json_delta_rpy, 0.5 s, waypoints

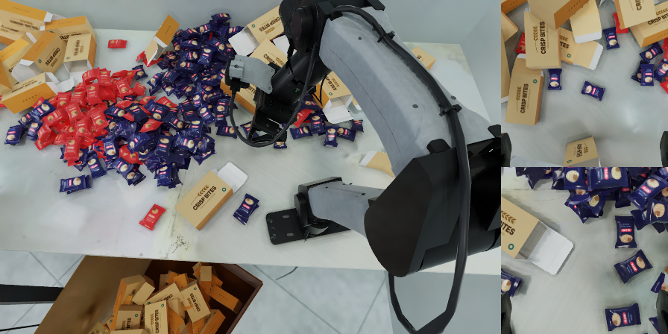R 184 -305 169, 11 48 -87, 95 -31 -5, 98. L 275 441 302, 45 -2 -89, 0 -100 2, 98. Camera -122 -235 599, 43 -8 -90, -18 -98 0

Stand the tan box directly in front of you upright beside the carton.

{"right": {"position": {"x": -49.4, "y": 77.6, "z": -60.5}, "rotation": {"roll": 3.7, "pitch": -2.5, "yaw": 39.2}}}
